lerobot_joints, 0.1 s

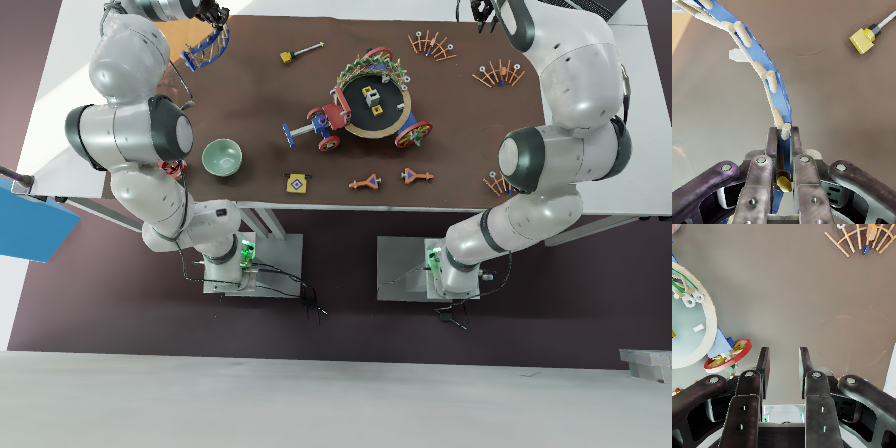R joints 13 -1 -9 -89 -3 88 5, 544 -372 375, -2 -5 -100, 1 -100 5, 26. L joints 12 3 -16 -106 -4 125 13, 643 408 254, 25 -5 -97, -18 -98 0, 12. Camera -219 11 1142, 25 1 -97, 3 -100 0
{"right_j1.pos": 13.2, "right_j2.pos": -1.3, "right_j3.pos": -9.2, "right_j4.pos": -89.4, "right_j5.pos": -3.3, "right_j6.pos": 87.5, "right_j7.pos": 4.5, "right_grip.pos": 29, "left_j1.pos": 12.1, "left_j2.pos": 2.8, "left_j3.pos": -15.7, "left_j4.pos": -106.5, "left_j5.pos": -3.8, "left_j6.pos": 124.5, "left_j7.pos": 12.9, "left_grip.pos": 14}

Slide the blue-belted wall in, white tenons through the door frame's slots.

{"right_j1.pos": 13.2, "right_j2.pos": -1.3, "right_j3.pos": -9.2, "right_j4.pos": -89.4, "right_j5.pos": -3.3, "right_j6.pos": 87.5, "right_j7.pos": 4.6, "right_grip.pos": 29, "left_j1.pos": 10.8, "left_j2.pos": -0.2, "left_j3.pos": -16.9, "left_j4.pos": -107.9, "left_j5.pos": -6.4, "left_j6.pos": 123.4, "left_j7.pos": 15.9, "left_grip.pos": 0}
